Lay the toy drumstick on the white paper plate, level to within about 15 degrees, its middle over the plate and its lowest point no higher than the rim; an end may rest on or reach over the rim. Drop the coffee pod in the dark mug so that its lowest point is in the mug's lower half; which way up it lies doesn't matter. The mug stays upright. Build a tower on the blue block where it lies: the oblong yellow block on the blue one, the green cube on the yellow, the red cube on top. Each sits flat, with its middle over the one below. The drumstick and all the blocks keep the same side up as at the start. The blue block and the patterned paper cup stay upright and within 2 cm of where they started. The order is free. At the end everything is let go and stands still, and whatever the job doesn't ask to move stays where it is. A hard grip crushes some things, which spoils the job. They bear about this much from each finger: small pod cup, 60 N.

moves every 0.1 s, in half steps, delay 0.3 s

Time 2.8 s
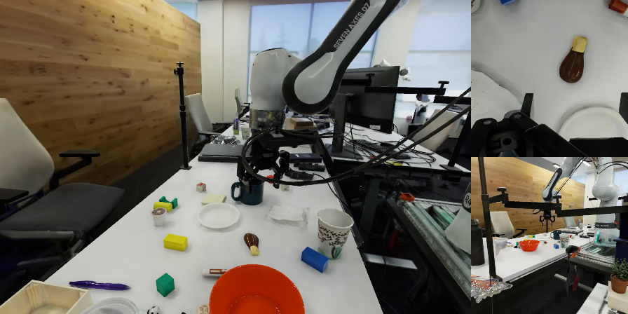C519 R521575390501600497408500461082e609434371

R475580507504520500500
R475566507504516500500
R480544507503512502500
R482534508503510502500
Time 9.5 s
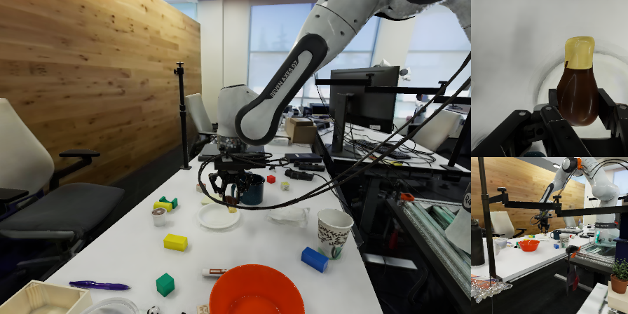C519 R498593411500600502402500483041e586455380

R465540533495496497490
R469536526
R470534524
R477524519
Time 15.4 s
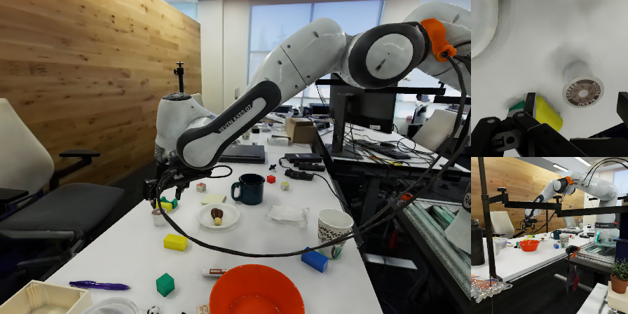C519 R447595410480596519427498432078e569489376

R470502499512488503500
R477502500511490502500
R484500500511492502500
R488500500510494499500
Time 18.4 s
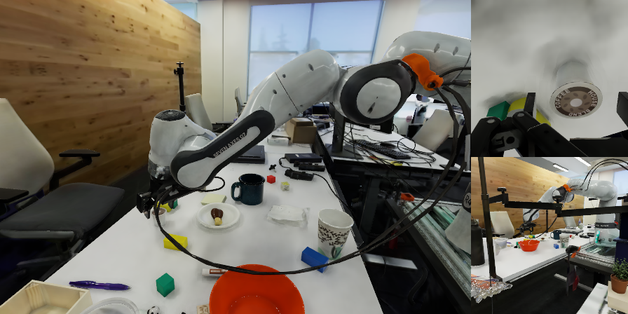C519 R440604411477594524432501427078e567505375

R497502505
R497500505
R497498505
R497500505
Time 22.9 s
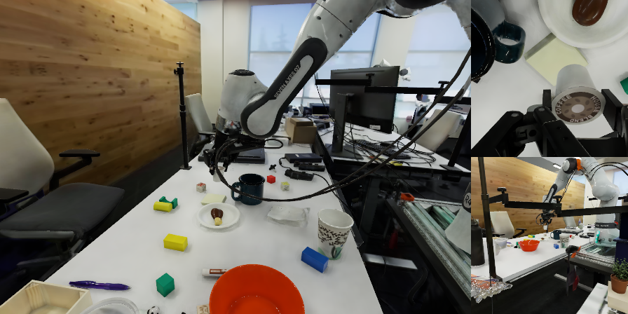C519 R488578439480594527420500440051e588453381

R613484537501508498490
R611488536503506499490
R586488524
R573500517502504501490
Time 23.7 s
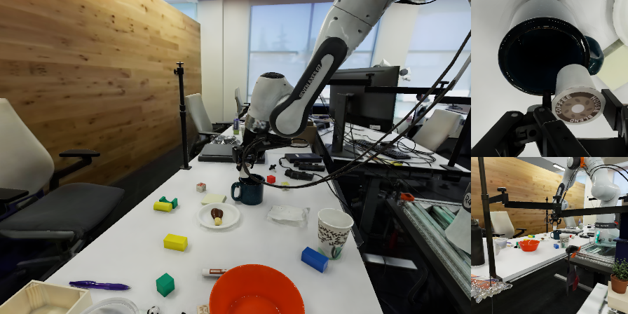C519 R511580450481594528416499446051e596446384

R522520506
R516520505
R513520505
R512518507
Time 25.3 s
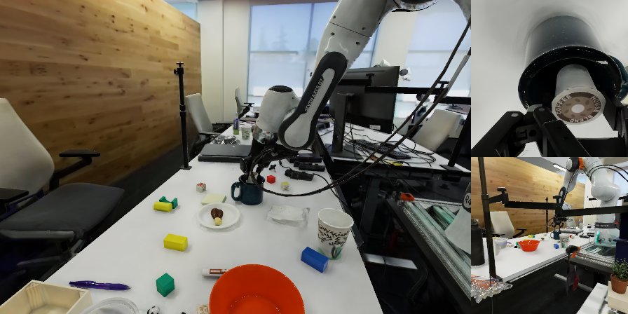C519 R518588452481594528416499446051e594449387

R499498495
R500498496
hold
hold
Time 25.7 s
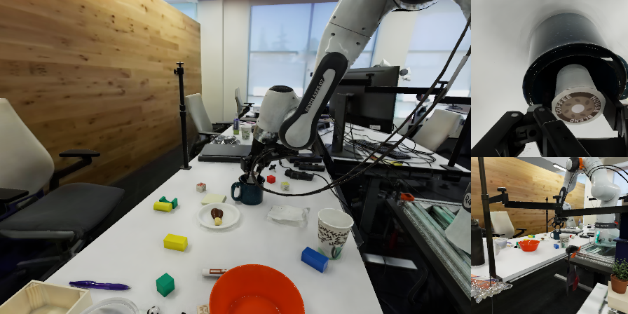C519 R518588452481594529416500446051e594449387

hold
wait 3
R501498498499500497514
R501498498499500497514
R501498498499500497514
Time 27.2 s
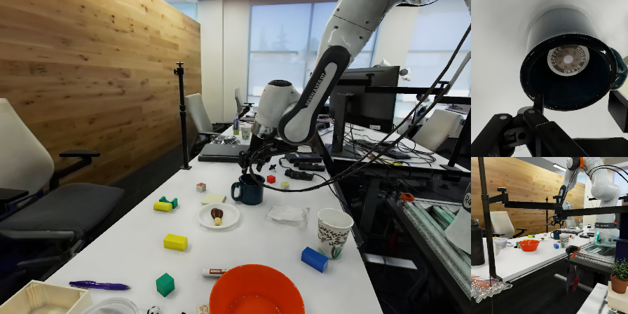C519 R516583451482594529415500448064e596447384

R443494435499522497511
R440500440501524498500
R438504444501524498500
R436510447504524498500
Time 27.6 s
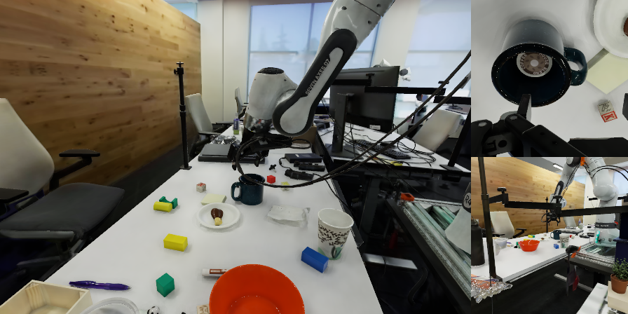C519 R510576440485594530410499456087e596444377

R433514448504524498500
R429516447504524498500
R427516446504524498500
R427516446501524498500
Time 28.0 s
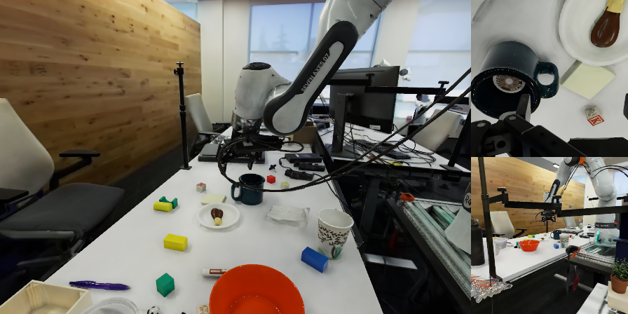C519 R502575429488594531406499467088e594444370

R426516444501524498500
R425520441501524498500
R425522438501524498500
R425532438500524500500
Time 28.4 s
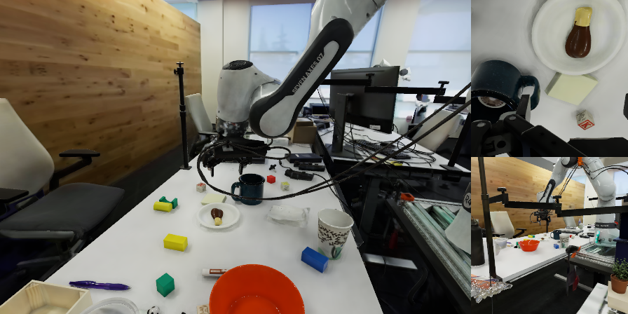C519 R493574419492594533402500478088e590448364

R425540438498524499500
R428552440498524499500
R428560440498526499500
R430568441498526499500
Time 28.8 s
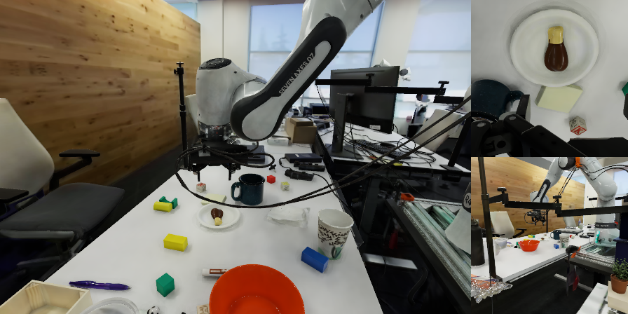C519 R485575409496594534401500489088e585452360

R431576440498524499500
R431582440497524498500
R434586439497524498500
R447570456497518498500
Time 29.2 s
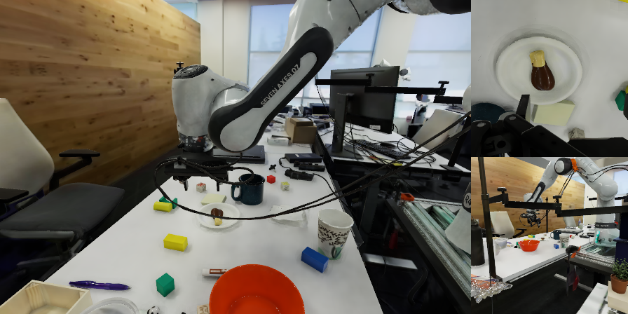C519 R477579401500594535400500501088e579461355

R450568458496516500500
R456564461494514499500
R459562458494514499500
R467552465494512499500
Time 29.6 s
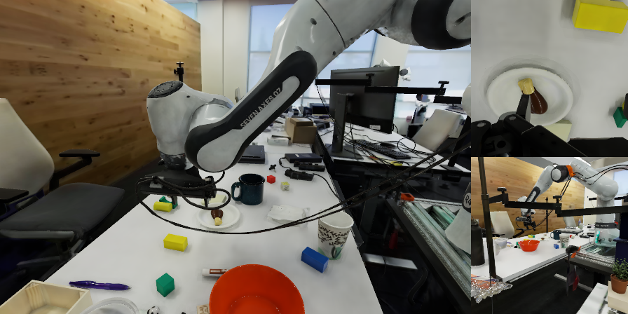C519 R470587394504593536401500512088e573472353

R471552467494510499500
R474550469494508499500
R476548470491508499500
R480546470491506499500
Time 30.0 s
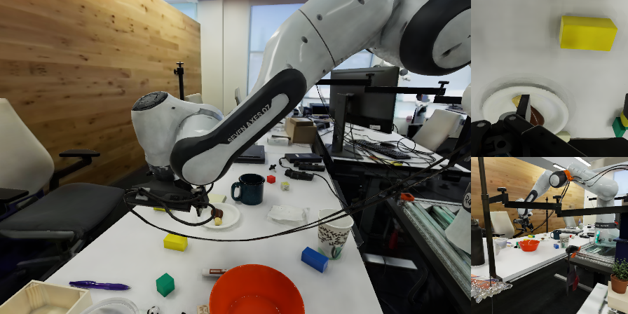C519 R466591391506593536402500517088e570479352

R482546471491506499500
R484544472492506498500
R485544473492506498500
R485544473491506499500
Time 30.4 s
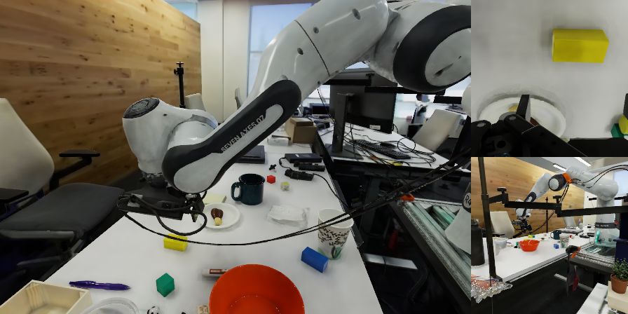C519 R464594388507593537402499520088e569484351

R488540477489506498500
R492536482489504498500
R495532485489504498500
R496530486489502498500
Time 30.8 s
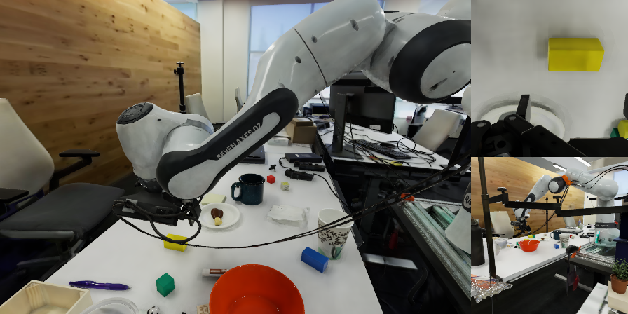C519 R462596387507593537402499522088e568488351

R498530487489502498500
R499530486489502498500
R497528489492502498500
R497520494494500499500
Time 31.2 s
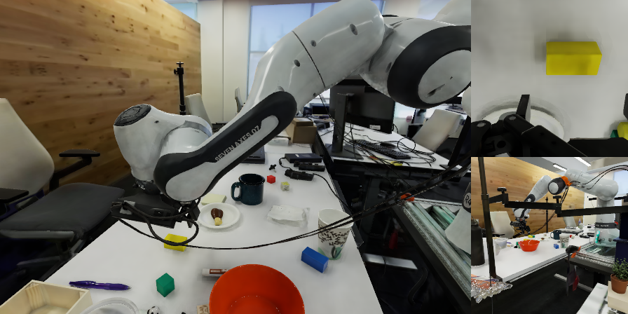C519 R461596386507593537403499523088e567490351

R496510495
hold
R499496497
R501494498
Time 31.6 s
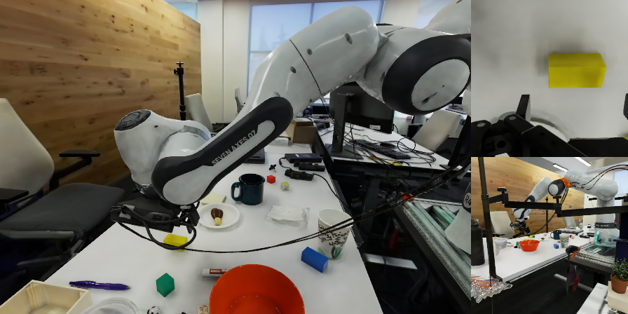C519 R461600385509594533403500525088e567492353

R503496499
R504498500
R504498500
R504498500
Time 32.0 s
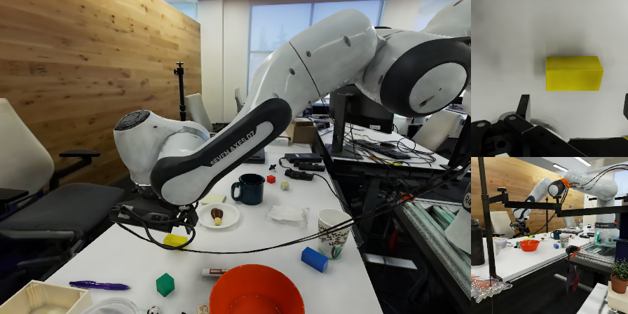C519 R461600384508594533403500524088e567493353

R504498500
R504498500
R504498500
R504498500
R504498500
R504498500
R504498500
R503498499
R502496501
R500496500
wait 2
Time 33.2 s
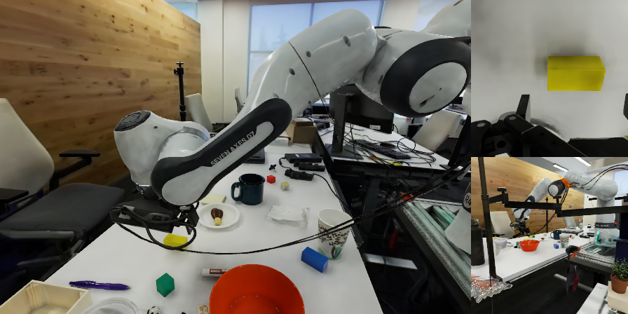C519 R461601385509594533403501524088e567493353

hold
hold
hold
R498516499500502500500
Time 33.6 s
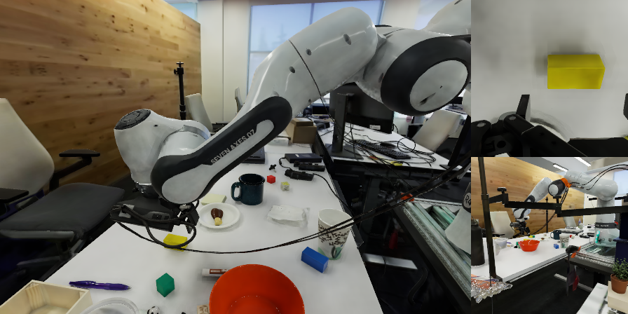C519 R461600385509594533403501524088e567493353

R496530500
R495540501500506500500
R493538500
R489538503
R485536503
R484534504
R484534504502504504500
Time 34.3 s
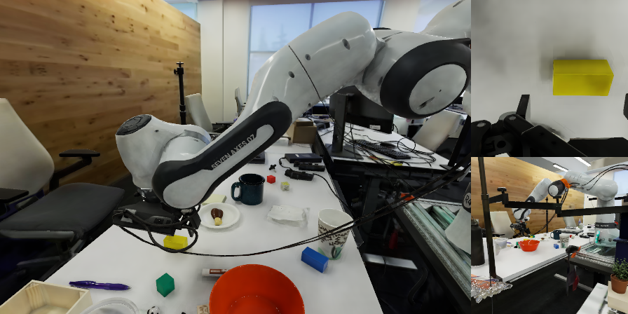C519 R463603384510594532403502524088e567494353

R483534506502504504500
R481534505502506504500
R480530507501506505500
R480524507501506505500
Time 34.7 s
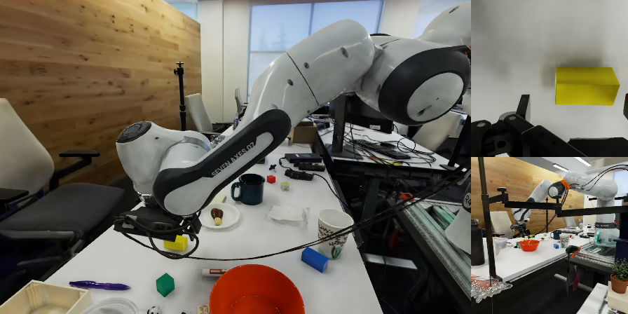C519 R463606384511594532403503524088e566496353

R482520508501506505500
R483516506500506504500
R483514506500506504500
R483514506500506504500
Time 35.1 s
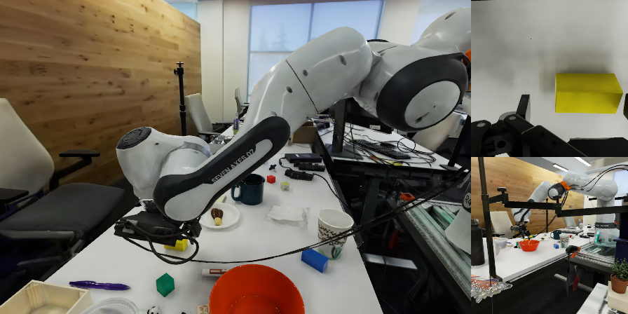C519 R463608384511594533403503524088e566499353

R484512504
R482504499
R481494494
R484486491
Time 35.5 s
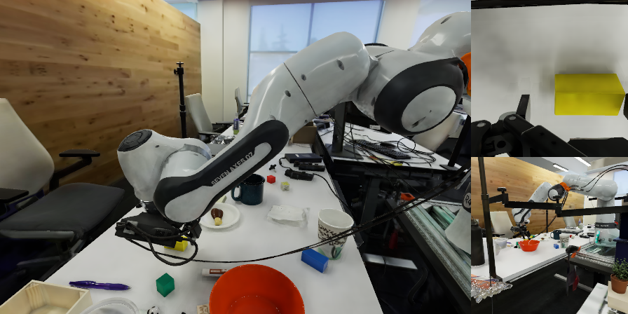C519 R463611385511594533403502526088e566500354

R491486492
R496490495
hold
R503500502
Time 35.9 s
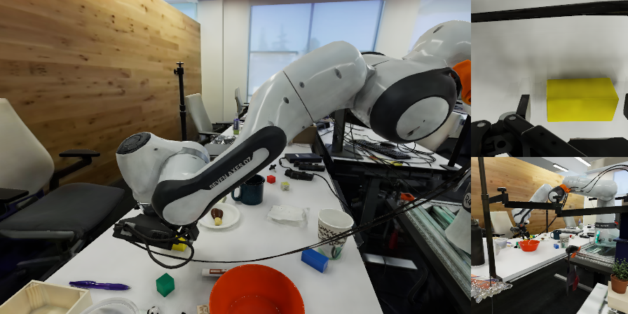C519 R461611385510594532404501527088e566503355

R505502503
R503502502
R504502500
R504502500
R504502500
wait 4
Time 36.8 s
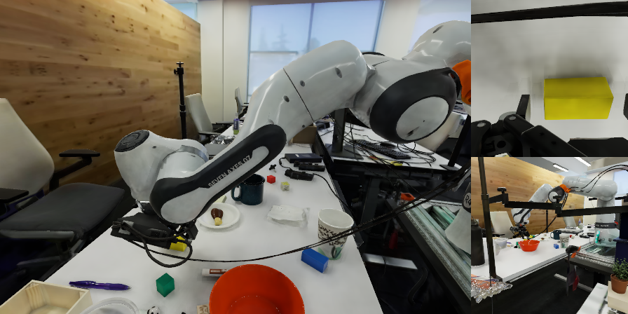C519 R460610385510594532404501527088e566504355

R498496499
R498496499
R498496499
R498496499502498501460
R498496499502498501460
R498496499502498501460
R498496499502498501460
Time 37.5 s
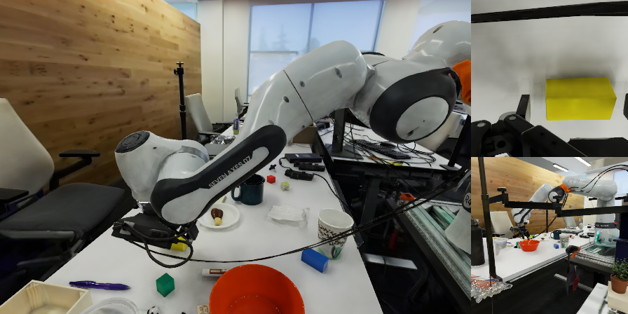C519 R461611385510594532404501527087e566503355

R500498500502498501460
R501500503502498501460
R501476503503498499460
R501452505503498499460
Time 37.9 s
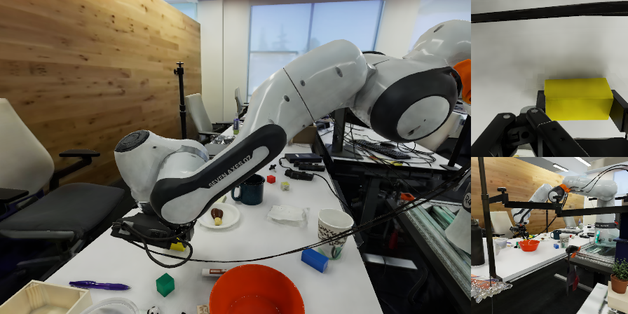C519 R460610384509594532404501526060e566503355

R515420502501504498490
R530398501501508498490
R555402497502512497490
R577416494502516497490
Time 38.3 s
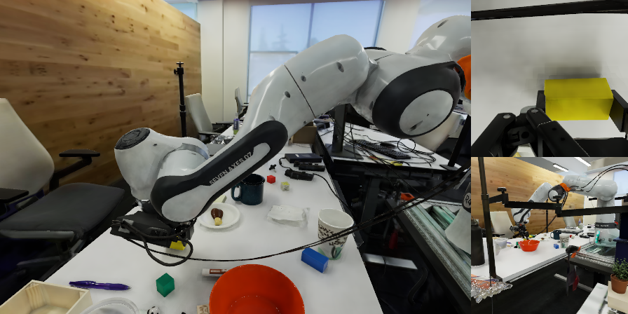C519 R460608384509594532404500526060e566500354

R598442490502518497490
R607462490503520499490
R612476490503520499490
R612482490502520501490
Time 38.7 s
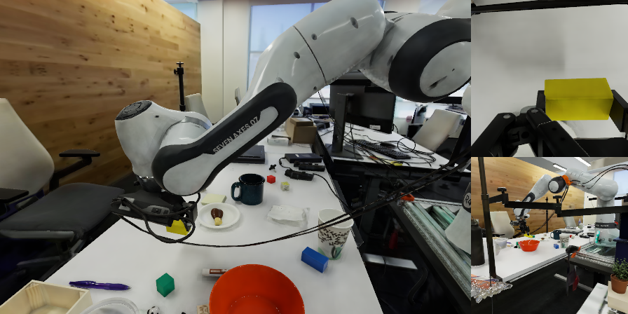C519 R465595383510594531405501530060e569486351

R609484491503520502490
R605484494503520502490
R602484494503518502490
R598484494502518504490
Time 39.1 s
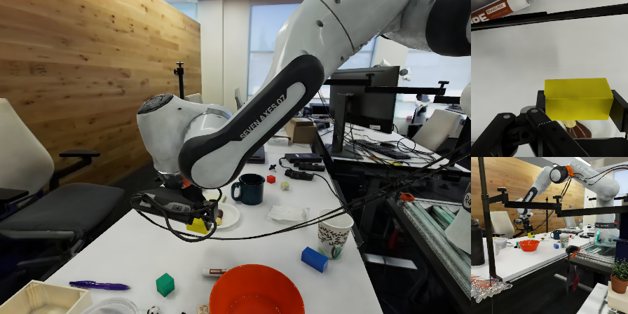C519 R480593380514594530407502538060e574472347

R593484495504518505490
R590484496504520505490
R588484495504520505490
R585484496504518505490
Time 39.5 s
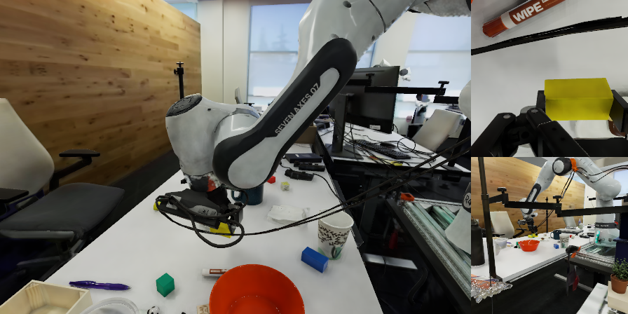C519 R496593378518594529411503545060e580461344

R583484497503518506490
R580482497503518506490
R578482496503520506490
R575482497503520506490
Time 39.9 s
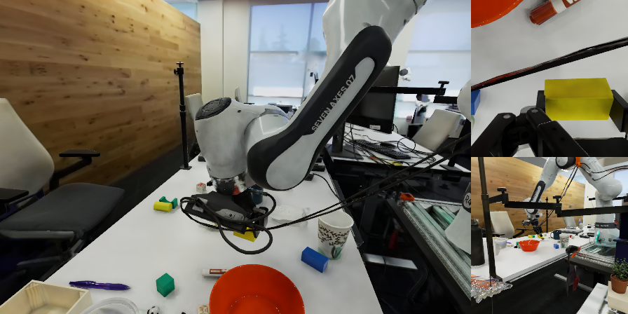C519 R511594375521594528415503552060e586454343

R574482496503520506490
R573484498505518507490
R571484497505518507490
R569484496505518507490
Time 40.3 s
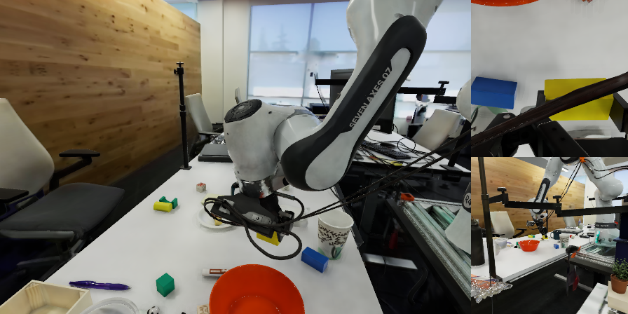C519 R526594373523594526419504559060e593447342

R567482495502520508490
R564482497502520508490
R534480501502516508490
R526486503502514508490
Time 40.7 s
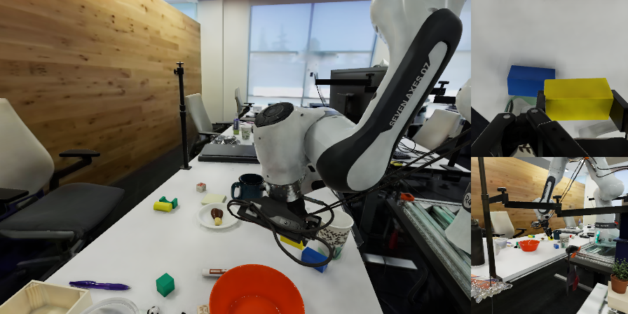C519 R542595371526593525424503565060e598442342

R517490503502514508490
R515494506504512509490
R498492508505510507490
R482500511505508507490
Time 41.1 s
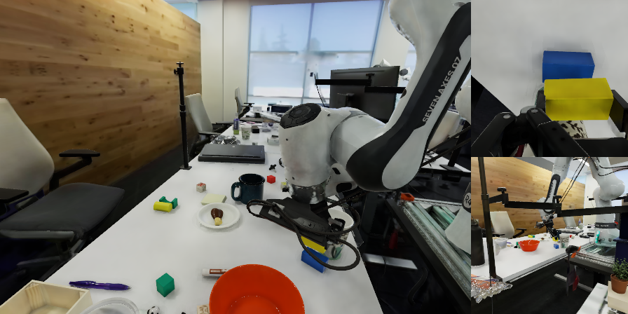C519 R553595369527593523428504569060e603438344

R468506512504506509490
R463510513504506509490
R461514512505506507490
R460518514503506506490
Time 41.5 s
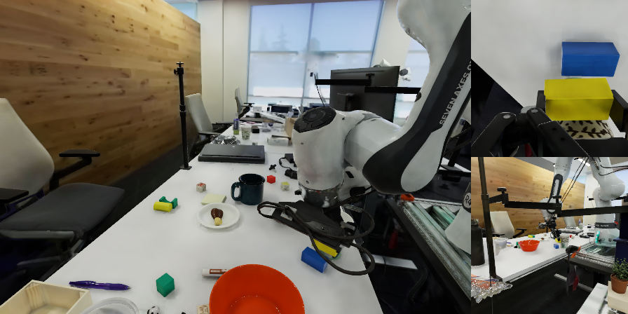C519 R559597368528593523430504571060e605437344

R458522513504506505490
R459524511504506505490e468530472
R456524512503506506490e467530474
R454518513503506506490
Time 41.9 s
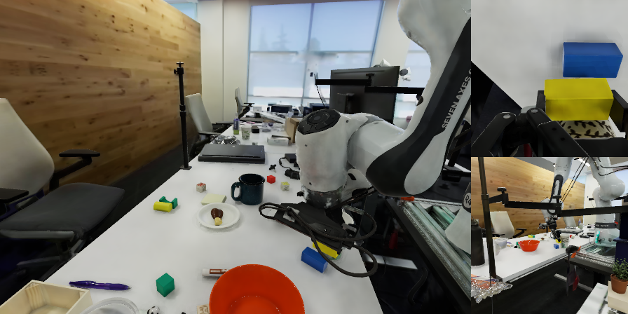C519 R560598368527594523429503571060e604438343

R454512513504504505490
R454508513
R450504511
R450502511
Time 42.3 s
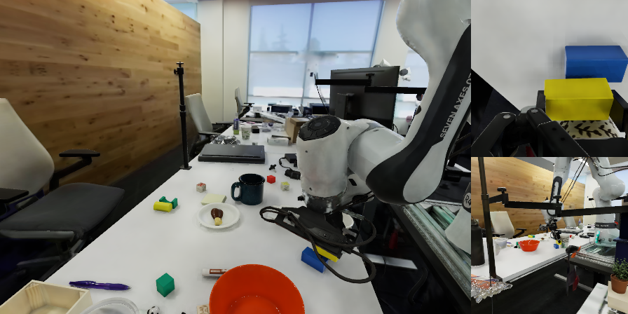C519 R561601368527594523431502572060e603439342

R449502512
R454502513
R464502511
R477500508
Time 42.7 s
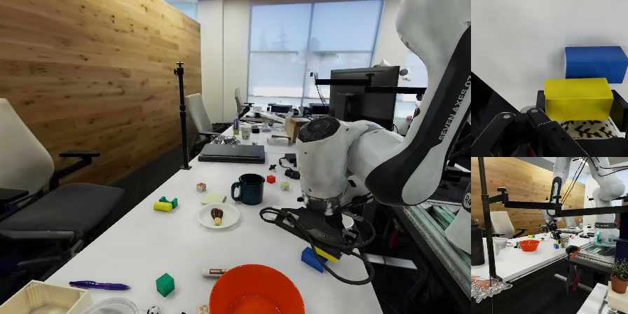C519 R560601368527594523431502573060e602440341

R489500503
hold
R504496498
R506496497
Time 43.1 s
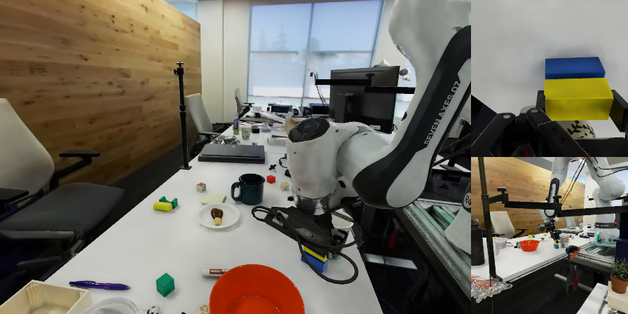C519 R555602370525594524432499573060e600442340

R506496497
R506496497
R506496497
R505496499
R504496498
R503496499
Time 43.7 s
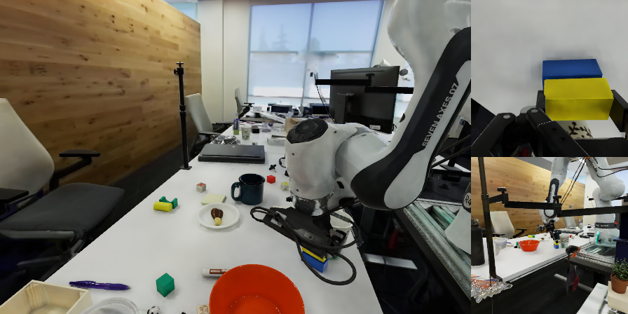C519 R554602370525594524431499573060e599442339

R503496499
R501496498
R502496497
R502496497
R504496498
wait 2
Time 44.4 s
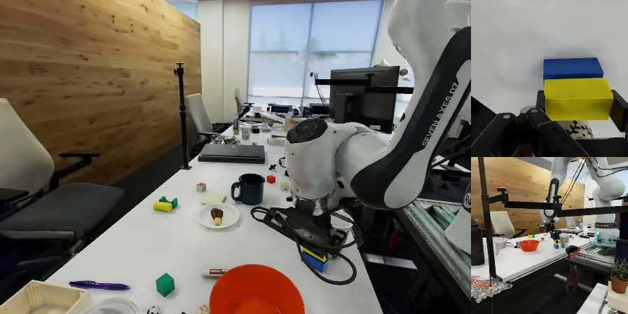C519 R555602370525594524432500573060e599442339

hold
hold
hold
hold
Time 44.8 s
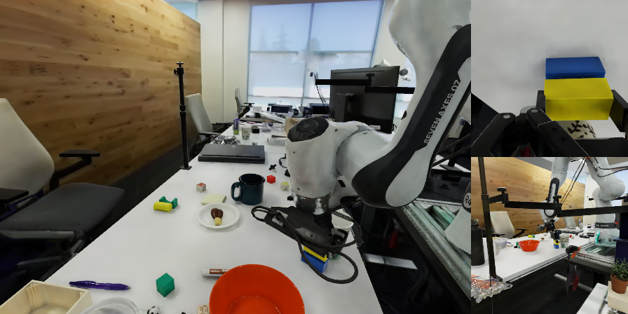C519 R555601369525594524432500573060e600442340

R497510501
R497518501
R497516501499498502528
R497516501499498502528
R497516501499500502528
R495516501499500502520
R493484500499500502510
